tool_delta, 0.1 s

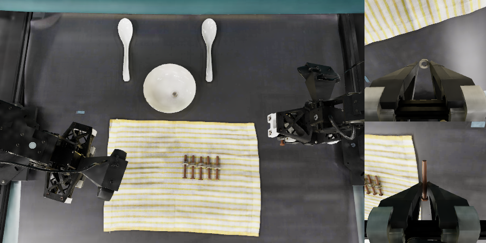R 224 711 167, -28 96 2, 96 28 -4, 4. L -226 718 97, 0 100 -1, -28 -1 -96, 14. Camera 797, -1 96 27, 100 1 0

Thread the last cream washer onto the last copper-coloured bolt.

R498472492516501481496 L517487480499501495486
